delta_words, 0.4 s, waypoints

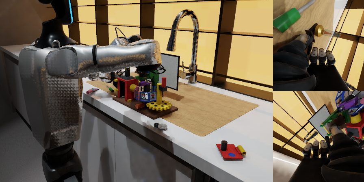R 12 167 861, 53 73 44, 5 49 -87, 24, tips -6 -76 142, -4 -116 143, 3 -82 91, 19 -84 92, 32 -91 85. L -81 364 1113, -25 71 66, 94 1 35, 14, tips -1 88 136, -1 117 138, 6 89 85, 19 95 85, 32 100 78. Camera 378, 0 33 94, 100 0 0

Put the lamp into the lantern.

R right 0 open 3t500500500i500500500 L left 1 up 22 tipaway 0 close 14m500500500r500500500
